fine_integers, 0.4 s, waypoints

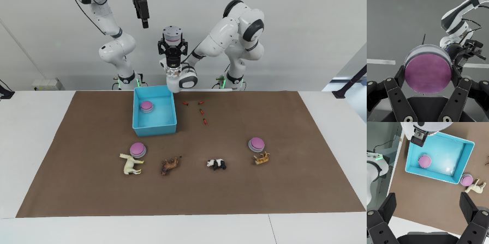R 299 -169 543, 0 0 -100, 93 36 0, 87. L 259 -49 479, 0 0 100, -5 -100 0, 79. Camera 1052 -27 891, -58 3 -81, 2 100 2
29895,-16880,54315,-17799,-25885,-6,8726,25872,-4903,47909,-16,-27,30925,7941

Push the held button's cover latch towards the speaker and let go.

28392,-11616,53622,-17674,-25745,324,8755,25909,-4811,47913,-40,8,36256,3911
